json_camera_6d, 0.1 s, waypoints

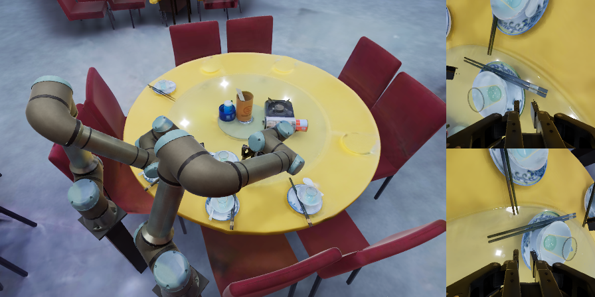R 109 59 1285, -47 45 76, -83 -52 -20, 20. L -108 49 1300, 50 50 70, -85 43 30, 20. Camera 1127, -1 -65 -76
{"right": {"position": [0.109, 0.059, 1.285], "rotation": [-0.302, 0.729, -0.615, -0.832, -0.516, -0.204], "gripper": 0.020}, "left": {"position": [-0.108, 0.049, 1.300], "rotation": [0.149, 0.753, -0.641, -0.851, 0.428, 0.304], "gripper": 0.020}}

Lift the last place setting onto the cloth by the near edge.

{"right": {"position": [0.108, 0.059, 1.287], "rotation": [-0.301, 0.729, -0.615, -0.832, -0.516, -0.205], "gripper": 0.020}, "left": {"position": [-0.107, 0.048, 1.301], "rotation": [0.145, 0.752, -0.643, -0.851, 0.426, 0.308], "gripper": 0.020}}
